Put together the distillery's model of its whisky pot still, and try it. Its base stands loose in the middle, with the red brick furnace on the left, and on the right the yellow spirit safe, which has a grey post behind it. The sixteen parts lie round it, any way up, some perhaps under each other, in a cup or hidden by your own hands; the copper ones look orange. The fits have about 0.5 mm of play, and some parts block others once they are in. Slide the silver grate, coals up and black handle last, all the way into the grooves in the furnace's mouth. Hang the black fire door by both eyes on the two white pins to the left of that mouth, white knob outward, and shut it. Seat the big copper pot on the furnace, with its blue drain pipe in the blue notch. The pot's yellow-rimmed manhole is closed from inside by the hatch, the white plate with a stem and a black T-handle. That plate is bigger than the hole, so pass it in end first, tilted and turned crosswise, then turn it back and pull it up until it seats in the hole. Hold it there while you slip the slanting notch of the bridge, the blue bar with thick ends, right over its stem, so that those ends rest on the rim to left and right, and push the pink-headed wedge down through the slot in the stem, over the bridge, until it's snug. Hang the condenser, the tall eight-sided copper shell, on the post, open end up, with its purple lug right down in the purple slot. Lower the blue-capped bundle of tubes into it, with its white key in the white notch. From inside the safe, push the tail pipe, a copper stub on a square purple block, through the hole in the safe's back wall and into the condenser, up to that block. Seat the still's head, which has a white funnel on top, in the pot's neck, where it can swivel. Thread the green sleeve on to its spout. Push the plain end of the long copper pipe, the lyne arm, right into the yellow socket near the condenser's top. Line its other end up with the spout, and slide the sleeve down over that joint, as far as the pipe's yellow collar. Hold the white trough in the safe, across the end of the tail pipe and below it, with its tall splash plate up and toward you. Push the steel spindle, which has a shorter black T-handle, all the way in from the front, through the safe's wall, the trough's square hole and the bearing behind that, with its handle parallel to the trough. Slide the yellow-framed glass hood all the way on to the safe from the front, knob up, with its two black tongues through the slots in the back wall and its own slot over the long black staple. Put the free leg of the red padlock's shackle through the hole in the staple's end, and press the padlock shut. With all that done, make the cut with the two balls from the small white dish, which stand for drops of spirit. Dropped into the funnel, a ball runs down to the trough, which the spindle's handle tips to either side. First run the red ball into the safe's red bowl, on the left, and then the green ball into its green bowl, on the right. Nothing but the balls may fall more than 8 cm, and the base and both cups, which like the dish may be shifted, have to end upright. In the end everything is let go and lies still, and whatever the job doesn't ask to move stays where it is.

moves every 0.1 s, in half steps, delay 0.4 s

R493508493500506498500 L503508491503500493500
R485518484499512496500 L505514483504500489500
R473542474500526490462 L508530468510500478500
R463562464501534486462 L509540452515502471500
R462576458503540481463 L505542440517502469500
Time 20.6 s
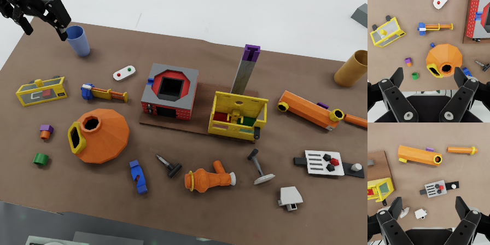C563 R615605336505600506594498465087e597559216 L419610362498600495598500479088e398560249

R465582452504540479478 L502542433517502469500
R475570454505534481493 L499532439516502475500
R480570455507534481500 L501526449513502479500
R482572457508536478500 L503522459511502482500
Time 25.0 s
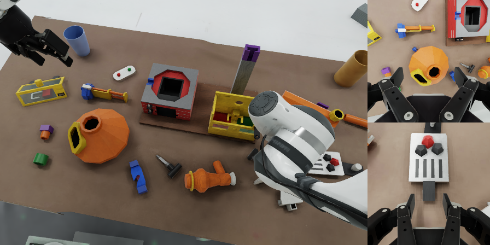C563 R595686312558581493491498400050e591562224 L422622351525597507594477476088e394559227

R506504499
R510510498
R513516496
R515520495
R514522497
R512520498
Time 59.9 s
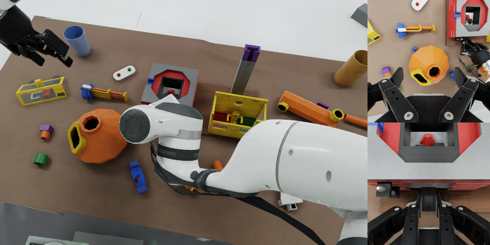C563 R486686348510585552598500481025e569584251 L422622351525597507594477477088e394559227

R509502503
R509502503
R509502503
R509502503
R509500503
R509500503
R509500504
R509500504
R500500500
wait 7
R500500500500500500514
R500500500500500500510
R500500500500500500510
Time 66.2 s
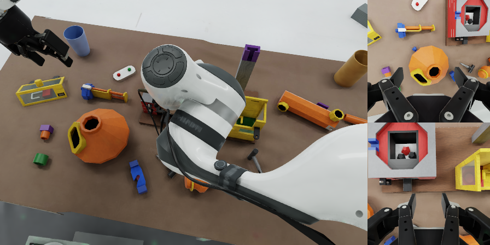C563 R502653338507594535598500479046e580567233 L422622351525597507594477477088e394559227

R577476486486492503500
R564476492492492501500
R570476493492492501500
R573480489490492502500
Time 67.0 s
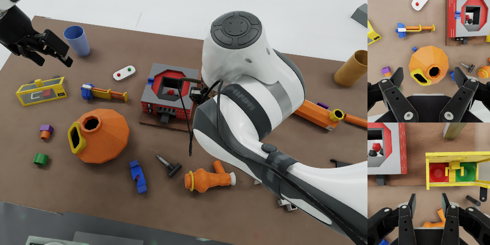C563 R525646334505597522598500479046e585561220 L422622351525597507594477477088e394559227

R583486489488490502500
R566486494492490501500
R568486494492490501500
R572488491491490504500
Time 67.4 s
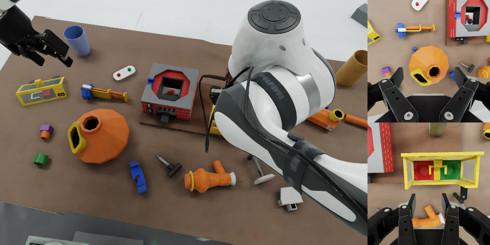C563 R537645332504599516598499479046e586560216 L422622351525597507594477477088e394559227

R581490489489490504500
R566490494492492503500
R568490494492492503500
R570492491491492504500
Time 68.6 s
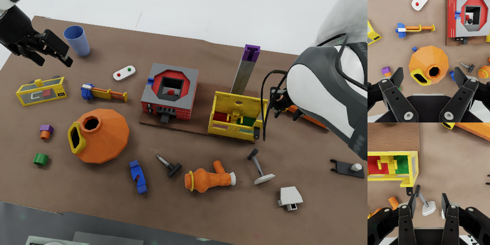C563 R572644326501600498598498480046e590558211 L422622351525597507594477477087e394559227

R580492502489490506500
R563492509491490506500
R565496513491492506500
R569500512489490506500
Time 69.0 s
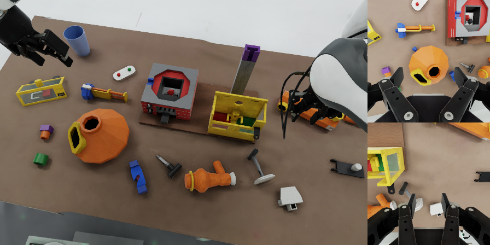C563 R583645324500600492598498480046e591558211 L422622351525597507594477477087e394559227

R580504514487490506500
R566504518489490506500
R573508521487490506500
R579512522487490504500
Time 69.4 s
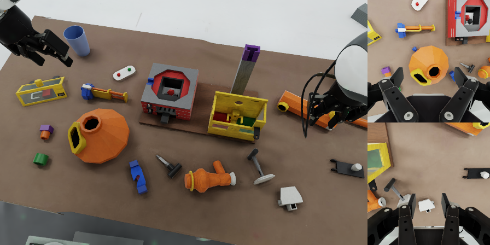C563 R595644321499599487598498480046e593558212 L422622351525597507594477477087e394559227

R591514520485490505500
R577512523488490502500
R583518521488488500500
R589524520486488499500
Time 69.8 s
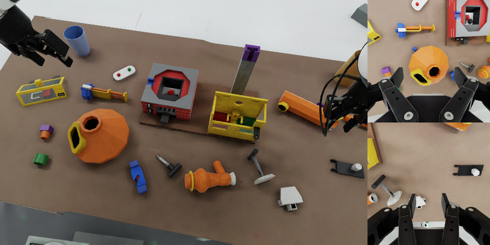C563 R603645319496598482598500480046e595559213 L422622351525597507594477477087e394559227

R601530516484488499500
R583524519487488498500
R583536519486488501500
R582544518486488501500
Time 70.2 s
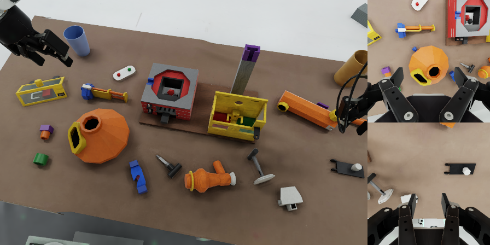C563 R615647317493597476598502480046e599560218 L422622351525597507594477477087e394559227

R590554514484488501500
R574544517488488500500
R570554516486488501500
R567562512486488499500
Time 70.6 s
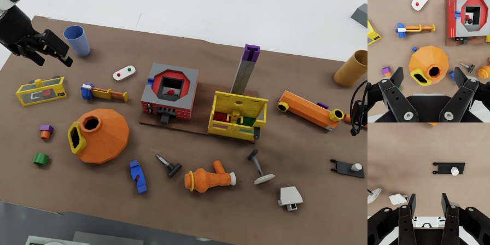C563 R625651316492595470598502480046e603562223 L422622351525597507594477477087e394559227

R567570508484488499500
R563582501484488501500
R557584500484488501500
R549578501486488501500
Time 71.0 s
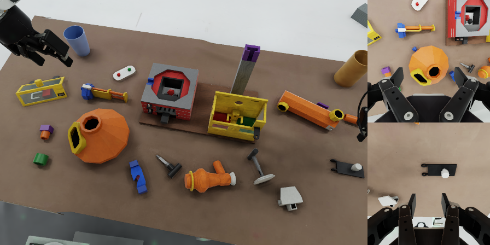C563 R633658314490593465598503480046e607564228 L422622351525597507594477477087e394559227

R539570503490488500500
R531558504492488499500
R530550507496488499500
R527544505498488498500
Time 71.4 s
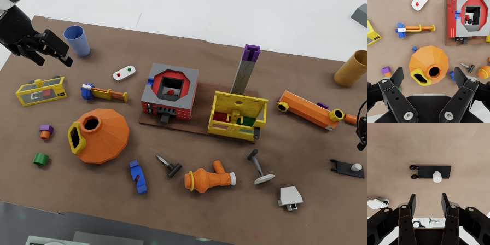C563 R639668311489590457598503480046e611567233 L422622351525597507594477477087e394559227

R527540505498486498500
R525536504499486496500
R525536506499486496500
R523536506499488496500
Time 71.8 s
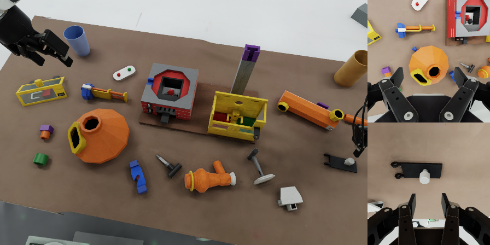C563 R640675309487587453598503480046e614570237 L422622351525597507594477477087e394559227

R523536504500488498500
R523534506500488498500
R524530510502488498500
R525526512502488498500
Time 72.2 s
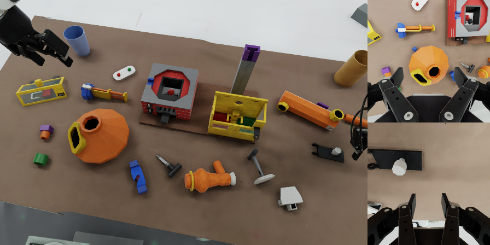C563 R640678307487587452598503480046e614570237 L422622351525597507594477477087e394559227

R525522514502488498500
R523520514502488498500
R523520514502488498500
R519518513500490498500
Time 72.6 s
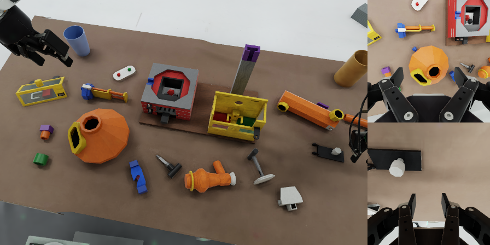C563 R640680306487586451598503480046e614570237 L422622351525597507594477477087e394559227

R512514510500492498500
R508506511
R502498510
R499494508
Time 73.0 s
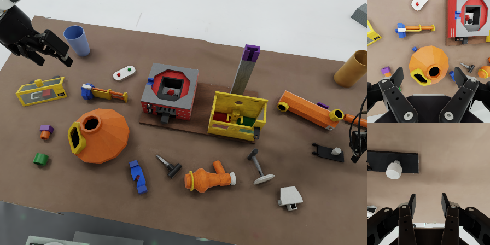C563 R642681307489587451599503483046e614571238 L422622351525597507594477477087e394559227

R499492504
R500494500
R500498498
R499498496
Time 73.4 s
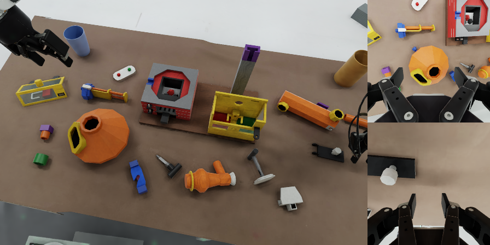C563 R643683308491587451599502486046e615572239 L422622351525597507594477477087e394559227

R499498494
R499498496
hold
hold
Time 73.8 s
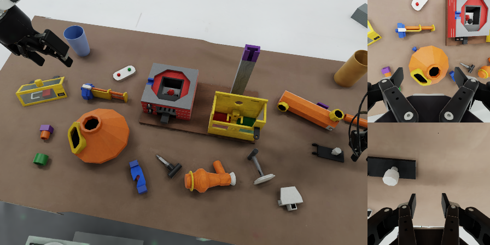C563 R643683309491587452599502486046e615572239 L422622351525597507594477477087e394559227

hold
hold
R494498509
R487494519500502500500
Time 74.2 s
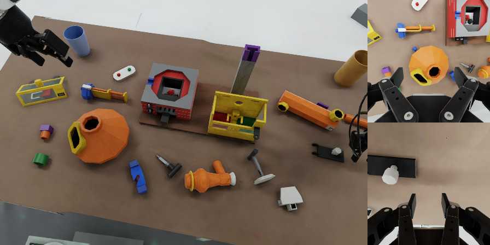C563 R643682308491587451599502486046e615572239 L422622351525597507594477477087e394559227

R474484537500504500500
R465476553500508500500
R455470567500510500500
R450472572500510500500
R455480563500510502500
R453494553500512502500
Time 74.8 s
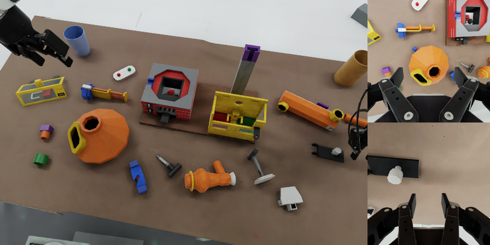C563 R642681310491587451599502486046e615572240 L422622351525597507594477477087e394559227

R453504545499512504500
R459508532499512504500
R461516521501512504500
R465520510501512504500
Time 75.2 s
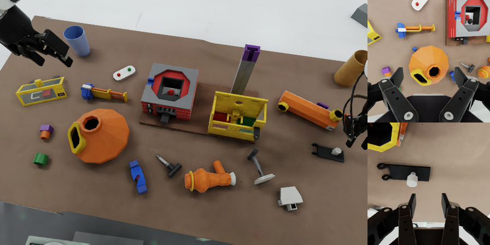C563 R637676319492587451599501485046e615575244 L422622351525597507594477477087e394559227

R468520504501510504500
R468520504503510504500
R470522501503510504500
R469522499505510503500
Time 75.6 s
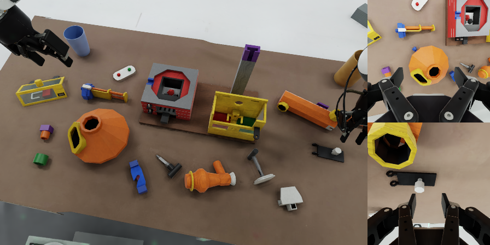C563 R635677322491586450599500483046e616578247 L422622351525597507594477477087e394559227

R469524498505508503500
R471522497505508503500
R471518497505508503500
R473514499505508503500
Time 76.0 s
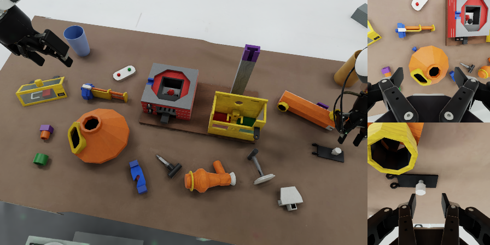C563 R634679322491586449598500482046e616579248 L422622351525597507594477477087e394559227

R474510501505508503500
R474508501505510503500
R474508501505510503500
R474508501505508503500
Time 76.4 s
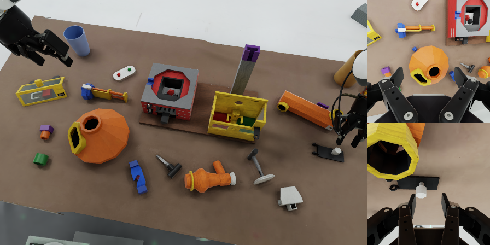C563 R634681321491586449598500482046e616579248 L422622351525597507594477477087e394559227

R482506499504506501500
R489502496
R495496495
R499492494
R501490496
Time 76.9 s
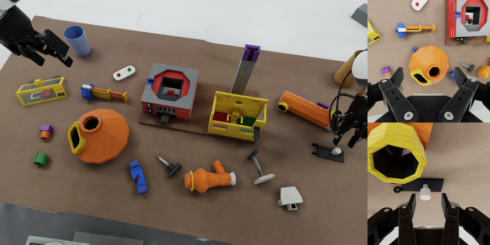C563 R632683322488586451598502480046e616579248 L422622351525597507594477477087e394559227

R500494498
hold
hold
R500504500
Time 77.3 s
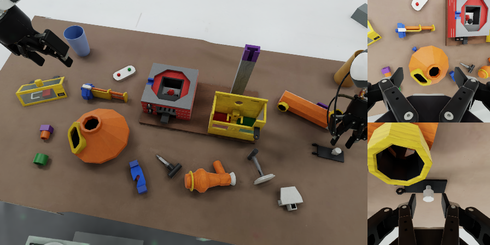C563 R630683322487587451598502478046e615578248 L422622351525597507594477477087e394559227

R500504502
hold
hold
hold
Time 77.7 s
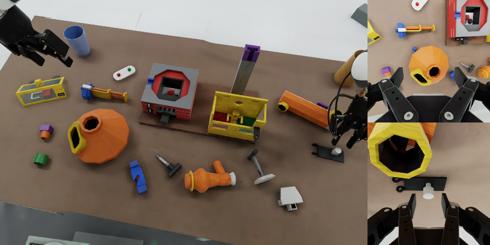C563 R630682321488587452598502479046e615577247 L422622351525597507594477477087e394559227

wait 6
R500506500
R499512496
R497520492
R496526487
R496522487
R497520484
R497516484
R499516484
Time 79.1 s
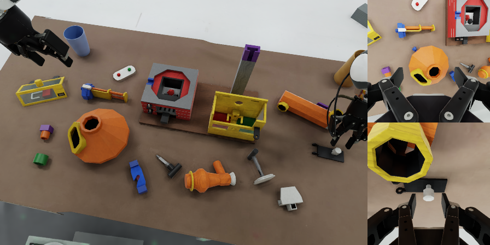C563 R630684321488587452598502479046e615577247 L422622351525597507594477477087e394559227

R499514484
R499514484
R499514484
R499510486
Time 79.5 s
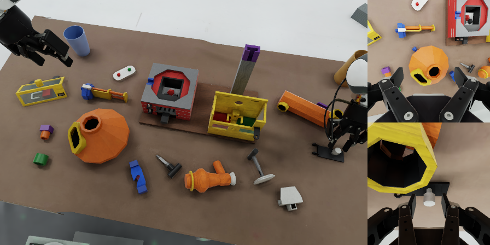C563 R630687320488587452598502479046e615577247 L422622351525597507594477477087e394559227

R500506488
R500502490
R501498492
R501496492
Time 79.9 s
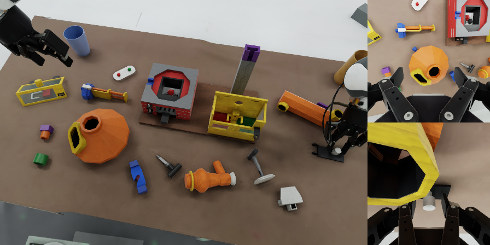C563 R629689319487587452598502479046e615577247 L422622351525597507594477477087e394559227

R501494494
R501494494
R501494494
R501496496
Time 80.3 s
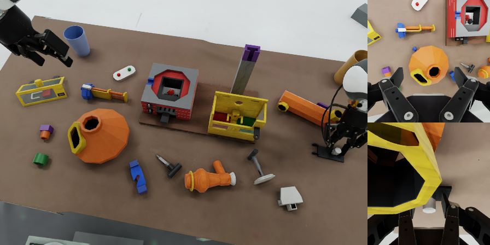C563 R629690318487586451598502479046e615577247 L422622351525597507594477477087e394559227

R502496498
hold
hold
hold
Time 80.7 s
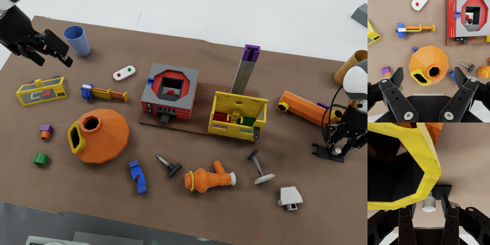C563 R629690317488587451598502479046e615577247 L422622351525597507594477477087e394559227

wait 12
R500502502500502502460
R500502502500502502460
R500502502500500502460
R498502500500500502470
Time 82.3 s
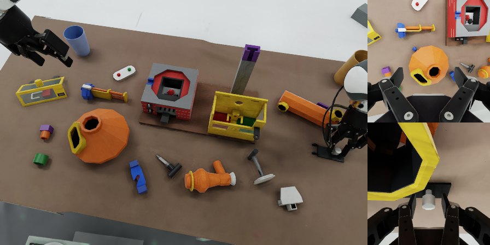C563 R629689317488587452598502479046e614576246 L422622351525597507594477477087e394559227

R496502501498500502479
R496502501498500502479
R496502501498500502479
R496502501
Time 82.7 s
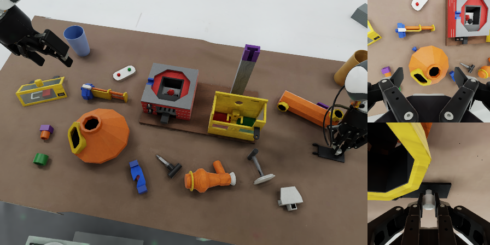C563 R630689317487587452598502478021e615576246 L422622351525597507594477477087e394559227

R496502501
R496502501
R496502501
R498502500
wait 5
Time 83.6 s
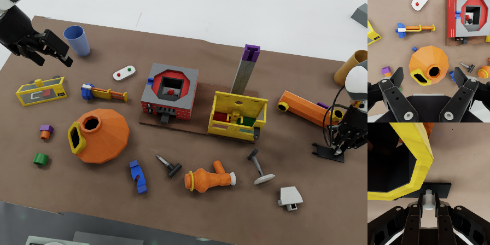C563 R629689317487587452598503478021e615576246 L422622351525597507594477477087e394559227

hold
hold
R498488502502500500490
R498472502
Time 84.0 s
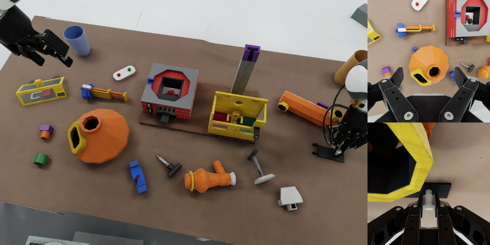C563 R629689317486586451598503478021e615577246 L422622351525597507594477477087e394559227

R496442503508500497490
R496410501513500494490
R487374498521500490490
R478346492526500487490
R463330486532502484490
R451330476535502481490
R431344470535504479490
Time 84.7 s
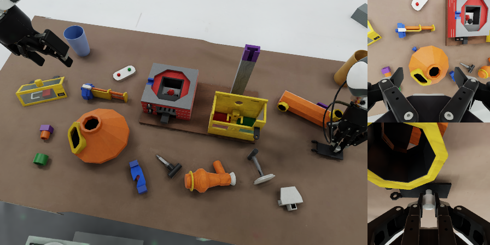C563 R627686319485588454597505478021e614575244 L422622351525597507594477477087e394559227

R419360470537506479490
R414394473535506479490
R416422475531508482490
R420442474529508482490
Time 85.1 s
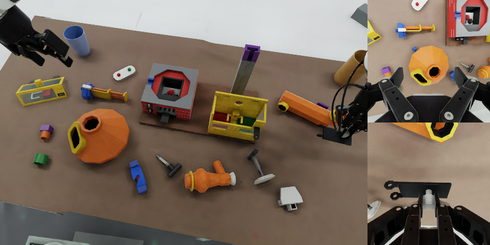C563 R621663323488594467598505479021e607567233 L422622351525597507594477477087e394559227

R449464477522508486490
R447472479522508486490
R442474480524508487490
R428470483526508487490
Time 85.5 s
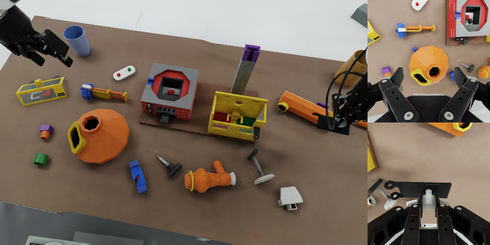C563 R607647322494598482598502480021e598560218 L422622351525597507594477477087e394559227

R442472480522508488490
R439472477524508487490
R435472477526508489490
R425474479528508489490
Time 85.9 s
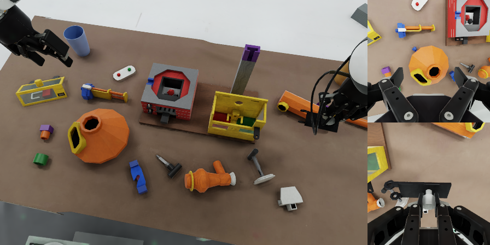C563 R597643322497599490598501479021e593558211 L422622351525597507594477477087e394559227

R443478478525508489490
R441480478524508487490
R438480481526508489490
R428482483528508489490
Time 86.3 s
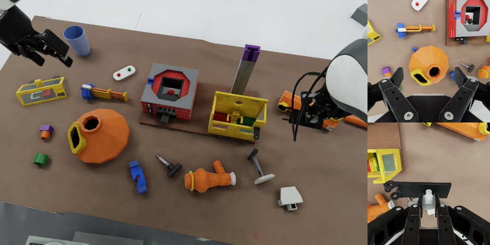C563 R585641322499600498598500479021e590558205 L422622351525597507594477477087e394559227

R446482481525508489490
R445484479526508489490
R444482482528508487490
R436484483530508486490
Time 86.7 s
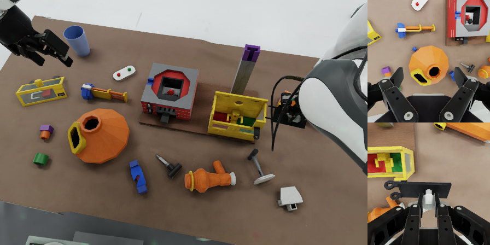C563 R572640322502600507598500478021e587558200 L422622351525597507594477477087e394559227

R452484484526508487490
R455484486528506485490
R455484490531506482490
R446484492533508482490
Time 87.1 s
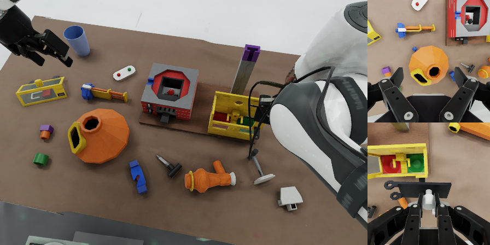C563 R559639322503599515597501477021e584558196 L422622351525597507594477477087e394559227

R459486489529506482490
R457486489530506484490
R456486494532506484490
R446486496536506483490
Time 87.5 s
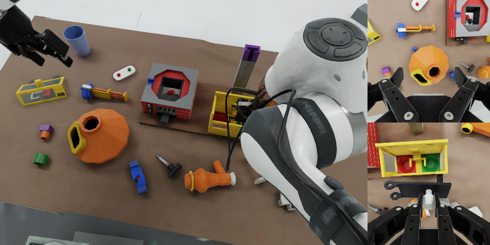C563 R549639321504598522597501476021e582558194 L422622351525597506594477477087e394559227

R461486497530506484490
R455490498530506486490
R454492504532506486490
R443496510534504486490
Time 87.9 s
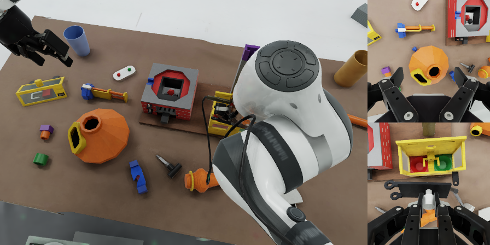C563 R535640320508595531597500475021e580559193 L422622351525597506594477477087e394559227

R455496512530504488490
R448502514528502489490
R442504519531502490490
R429508521531502490490
